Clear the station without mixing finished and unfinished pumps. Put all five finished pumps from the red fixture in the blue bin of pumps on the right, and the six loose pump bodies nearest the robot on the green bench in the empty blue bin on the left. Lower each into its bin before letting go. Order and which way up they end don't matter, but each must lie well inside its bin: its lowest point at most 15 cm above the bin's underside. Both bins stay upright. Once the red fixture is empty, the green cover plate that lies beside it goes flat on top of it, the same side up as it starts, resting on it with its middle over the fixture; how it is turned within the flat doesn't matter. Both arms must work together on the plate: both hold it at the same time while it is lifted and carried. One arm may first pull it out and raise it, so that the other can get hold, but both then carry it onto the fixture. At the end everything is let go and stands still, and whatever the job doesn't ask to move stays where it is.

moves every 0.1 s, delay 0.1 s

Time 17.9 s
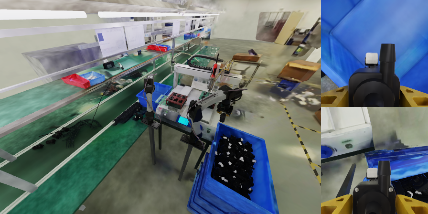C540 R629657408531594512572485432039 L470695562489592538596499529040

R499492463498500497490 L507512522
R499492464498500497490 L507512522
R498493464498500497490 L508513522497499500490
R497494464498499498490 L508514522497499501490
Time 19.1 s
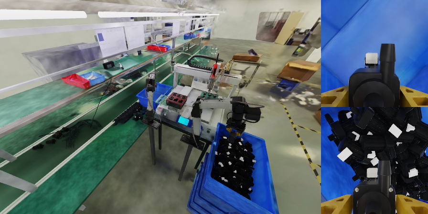C540 R627660364524597493560479423039 L474699584490592539596499527040

R484503464495497506490 L508530516497499500490
R484503463495497507490 L507531515497498500490
R482504464495497508490 L507533513497498501490
R481504463496498509490 L507534512496498501490
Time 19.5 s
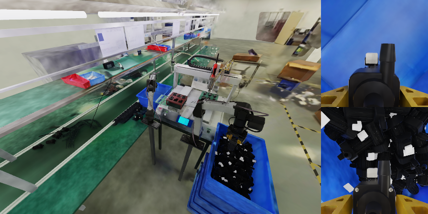C540 R621664350514598488561482423039 L476704590491592539596498526040

R480504463495498509490 L507534512497498501490
R479505463495498509490 L506534513497498501490
R479506463495498509490 L506535512497498501490
R479507463496498510490 L506534512498498501490
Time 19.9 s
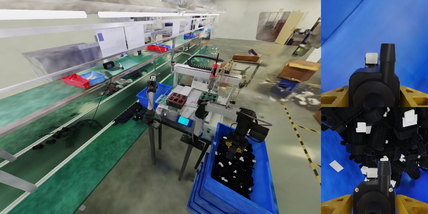C540 R614667338503599484562486423039 L477710594491592539596499526040

R479512464497498510490 L506536510497498500490
R480515465497499509490 L506536511497498500490
R480518467497499509490 L506536511498498500490
R480527475500499510490 L505538506497498501490
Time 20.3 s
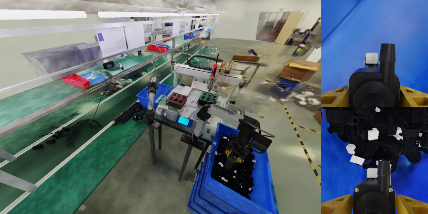C540 R609672325493597479562487422039 L478717598491592539596499526040

R482535479502499509490 L505539503497498501490
R483537483503499508490 L505538504
R486540489504499506490 L504540501
R489542494505499505490 L503545497497498501490
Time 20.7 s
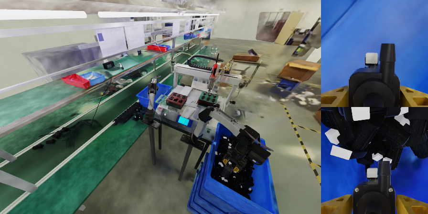C540 R605684317485597478562492422039 L479721601491591541596498526040

R491543497506499504490 L503551492494498501490
R492544499506499503490 L503551489493498501490
R493544500506499502490 L503549492495498501490
R493541501506499502490 L503549491494498501490
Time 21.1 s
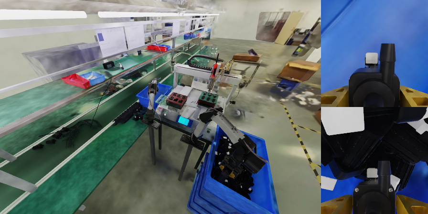C540 R604697316483597481563496422039 L479728602491591541596498526040

R494529502506500502490 L503546489493498501490
R495524503505500501490 L502544489494498501490
R496522502503500500490 L502541490495498501490
R495522503503500500490 L502539489494498501490
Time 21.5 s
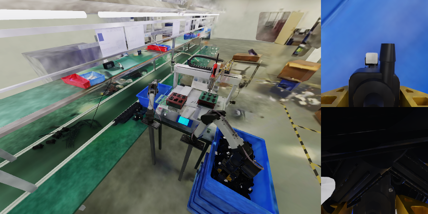C540 R603706315481597483563499422039 L479734602491591541596498526040

R495520504504500500490 L503537489494498501490
R495517503504500500490 L502537489494498501490
R496514503503500500490 L502536490495498501490
R496513503503500500490 L502536489495498501490
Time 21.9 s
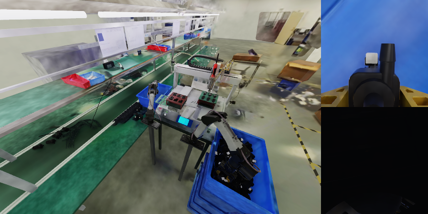C540 R603712315481597484563500422039 L479736602491591541596498526040

R496512503503500500490 L502536489494498501490
R496512503503500500490 L502536488494498501490
R496512503503500500490 L503534489494498501490
R496509503503500500490 L502531489495498501490
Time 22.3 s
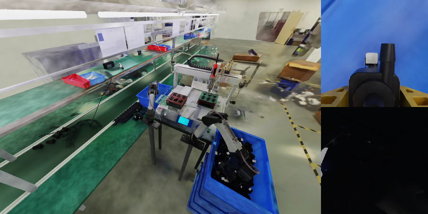C540 R603715315481597484563500422039 L479738602491591540596498526040

R496506503503500500490 L502530490495498501490
R496504503 L502529489495498501490
R496504503 L503528489495498501490
R496504503 L502529489495498501490
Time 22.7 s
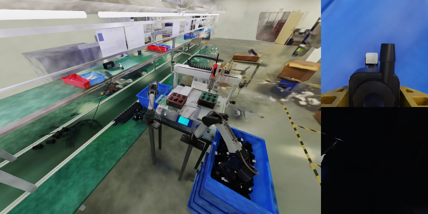C540 R603716315480597485563501422039 L479739602491591540596498527040

R496504503 L502525491495499501490
R497503503 L501517494497499500490
R499502502 L500506497
R501501502
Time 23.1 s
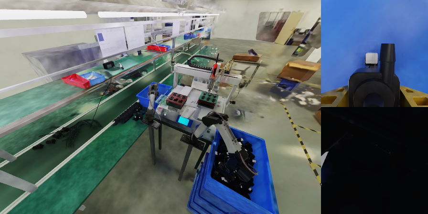C540 R601717315480597486563502422039 L480746599490592537596500528040

R501501502
hold
hold
hold
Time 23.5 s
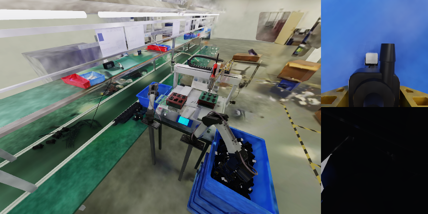C540 R602717316481597487563502422039 L480746600489592537596500528040

hold
hold
R500500500500500500523 L500499498499500500514
R500500500500500500523 L500499498499500500513
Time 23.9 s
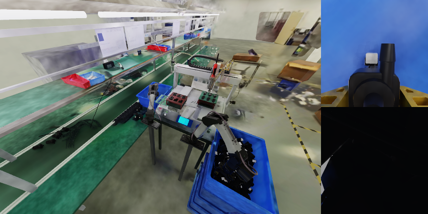C540 R602717316481597487563502422043 L480746600489592537596500528041

R500500500500500500514 L500499499499500500509
hold
hold
L500498501
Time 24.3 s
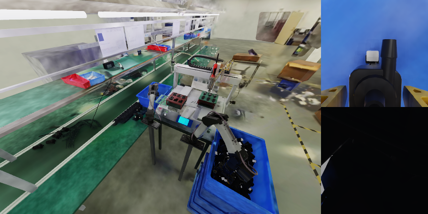C540 R602717316481597487563502422061 L480746599489593536596500528052

R500485500 L500490502
R500470501 L500483502
R503456497 L500476505
R507447491494500497500 L500467509504500499500
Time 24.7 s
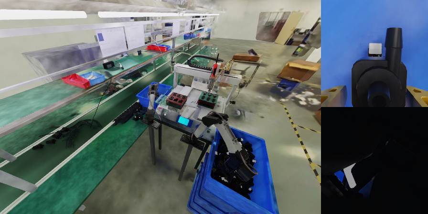C540 R600714318478597492563508423061 L479747597489594532596502528052

R507442491493500496500 L500461511506500499500
R507442492493500496500 L500458511506500499500
R508444496493498496500 L499452509507501499500
R508445500492497495500 L499446510508501499500
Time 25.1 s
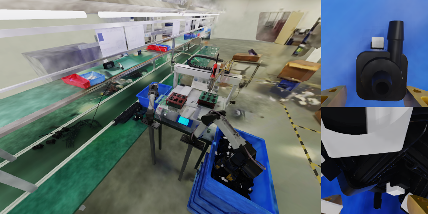C540 R601699317478597492563508423061 L479745595489595529596503528052

R508445503492496495500 L498444507508500499500
R511447511491492492500 L496447502507500499500
R515451518491488491500 L494453496506500499500
R515454525491486490500 L492459492505500499500
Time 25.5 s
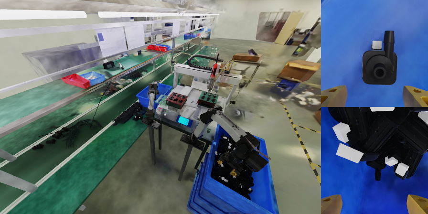C540 R602684321482597486567501426061 L479734595489594532596502528052

R518461530491484488500 L492462492505501499500
R518468534492482487500 L492461493505501499500
R520477540495483488492 L490460493506501499500
R521485543498484489492 L489459493506501499500
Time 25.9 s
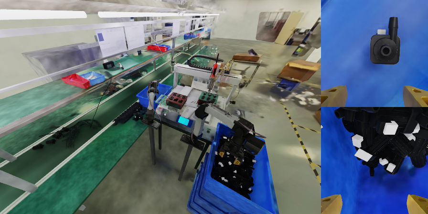C540 R606675329495597476577489437059 L479730590489594531596502528052

R523489543500486489495 L488460493506501499500
R524491542501490489500 L488461493506501499500
R525492542503493490500 L488462491505501499500
R525494542504496490500 L488463491505501499500
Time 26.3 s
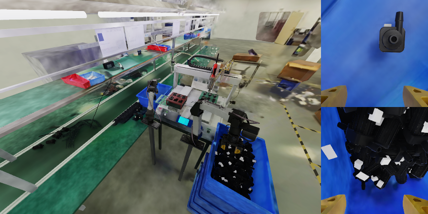C540 R615671343510596476585479451053 L477723585488594532596502529052

R525496541506499491500 L488464490505500499500
R525496541507501492500 L488466488505500499500
R525496541507502492500 L488467487505499499500
R523496542507503492500 L487469486505499499506
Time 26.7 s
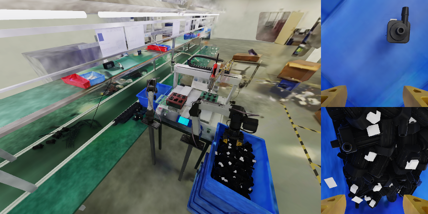C540 R622671354516597481586477455053 L475719581488594532595502530052

R521496543508504492500 L487470486506498499506
R518496543509505493500 L487471486506498499500
R513496545509505494500 L487473485505497499500
R510496547509505495500 L486475485505496499500
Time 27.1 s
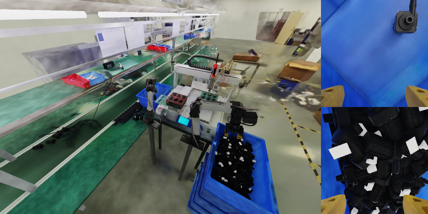C540 R631671369522597488585475454053 L472715574487594531595502531057

R508496547509505495500 L485477485505495499500
R503496547510505495500 L485478484505494499500
R499497547510505496500 L485479483506493499500
R498496547510505497500 L485480483506492500500
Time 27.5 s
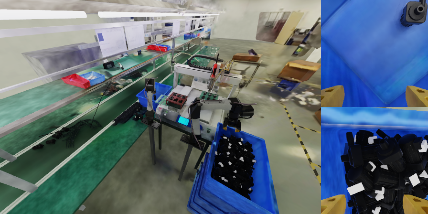C540 R633671384525597496585476453053 L470713568487594531594502535057

R496496547510504498500 L484482483505492500500
R493497547510505499500 L484483483505492500500
R491497547510505499500 L483484483505492501500
R488496546510505499500 L484484483505491501500
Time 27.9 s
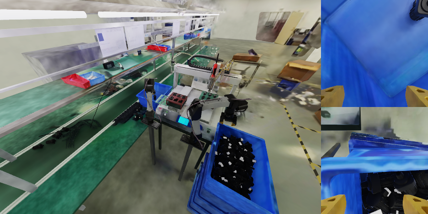C540 R633672399525597503585480452053 L467713561485594530591502541057

R486496545510505499500 L484484483506491501500
R485496544510505499500 L483484483506491501500
R484496543510504499500 L483485482505491501500
R484495543510504499500 L483485482505491501500
